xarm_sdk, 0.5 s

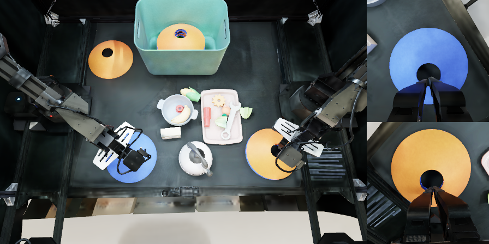R -177 -324 79, -15 12 -98, 63 78 0, 0. L -186 207 74, -7 -12 -99, -82 58 -1, 0. Camera -318 18 814, 31 -1 -95, -1 -100 1
right.set_servo_cartesian([-176.9, -324.4, 79.3, -179.9, -11.2, 141.2])
right.set_gripper_position(0)
left.set_servo_cartesian([-185.8, 206.9, 73.5, -179.6, -7.9, -125.3])
left.set_gripper_position(0)

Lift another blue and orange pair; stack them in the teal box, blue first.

right.set_servo_cartesian([-183.3, -322.3, 42.6, -180.2, -6.5, 141.9])
left.set_servo_cartesian([-189.6, 201.4, 45.4, -179.7, -6.5, -125.3])
